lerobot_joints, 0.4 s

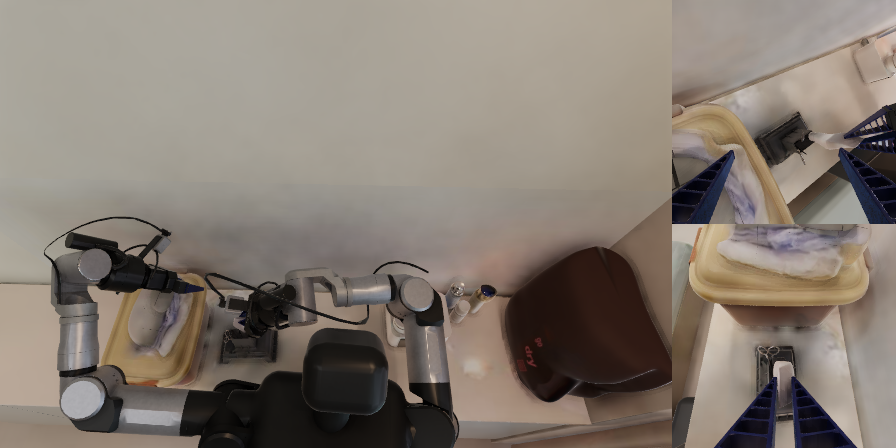R joints -112 -22 60 -97 -90 58 -78, 250 267 257, 2 70 -71, 100 4 7, 15. L joints 30 101 63 -78 132 100 107, 317 409 326, 30 -52 -80, -38 -84 40, 103. Camera -88 -20 1283, 55 4 -84, 6 -100 0
{"right_j1.pos": -112.1, "right_j2.pos": -22.4, "right_j3.pos": 60.5, "right_j4.pos": -97.0, "right_j5.pos": -90.3, "right_j6.pos": 58.5, "right_j7.pos": -78.0, "right_grip.pos": 15, "left_j1.pos": 30.4, "left_j2.pos": 101.2, "left_j3.pos": 62.6, "left_j4.pos": -78.4, "left_j5.pos": 132.1, "left_j6.pos": 100.0, "left_j7.pos": 106.6, "left_grip.pos": 100}

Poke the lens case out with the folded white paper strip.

{"right_j1.pos": -112.6, "right_j2.pos": -22.8, "right_j3.pos": 59.2, "right_j4.pos": -96.4, "right_j5.pos": -91.0, "right_j6.pos": 59.4, "right_j7.pos": -78.3, "right_grip.pos": 0, "left_j1.pos": 30.4, "left_j2.pos": 101.2, "left_j3.pos": 62.6, "left_j4.pos": -78.4, "left_j5.pos": 132.1, "left_j6.pos": 100.0, "left_j7.pos": 106.6, "left_grip.pos": 100}
